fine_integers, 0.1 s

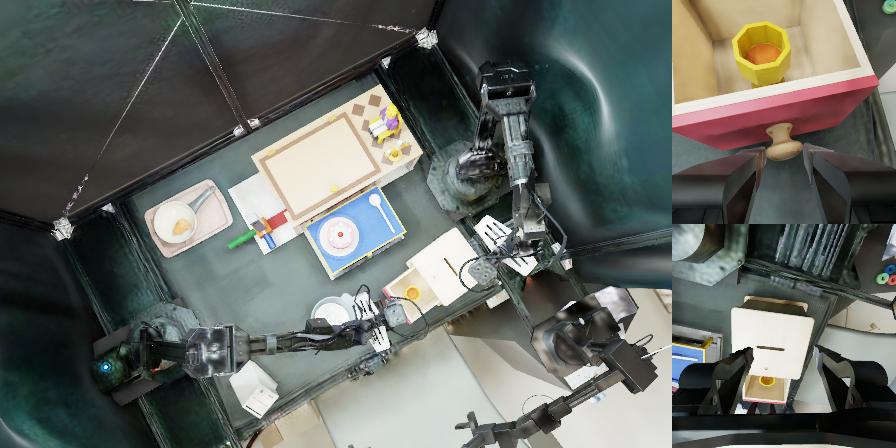R -197 -365 237, -4 12 -99, -96 -26 1, 62. L -213 -98 57, -5 -62 -78, -100 9 0, 25. Camera -109 9 1459, 12 -7 -99, -48 -88 0
-19659,-36497,23679,-24358,18627,1666,6240,-21347,-9793,5682,17381,-19118,6083,2520

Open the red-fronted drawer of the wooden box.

-19669,-36493,23677,-24346,18625,1664,6236,-21327,-9588,5807,17485,-19113,6072,1664
